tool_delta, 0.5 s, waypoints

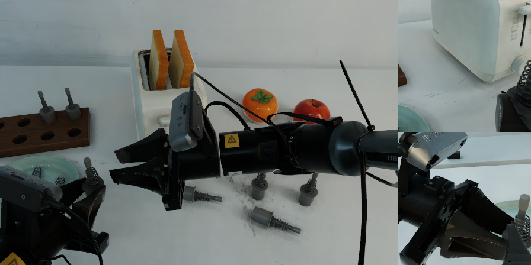R -94 335 295, -98 18 0, 0 2 100, 29. L -146 382 287, 35 25 90, 93 1 -37, 26. Camera 507, 1 68 73, 100 -2 0

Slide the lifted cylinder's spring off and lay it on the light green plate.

R505501503499501499501 L511496500502504499474
